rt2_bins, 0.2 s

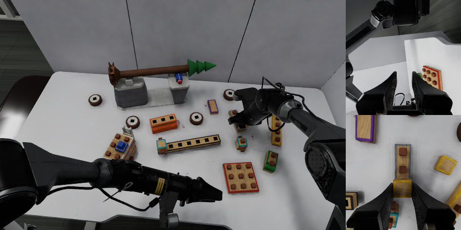R 460 -214 40, 24 8 -97, 32 -95 0, 30. L 163 -94 149, -4 -96 -28, 10 27 -96, 28. Camera 13 -10 697, 57 6 -82, 11 -99 0

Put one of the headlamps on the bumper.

0 125 127 122 128 131 128 254 128 128 128 128 128 128 183
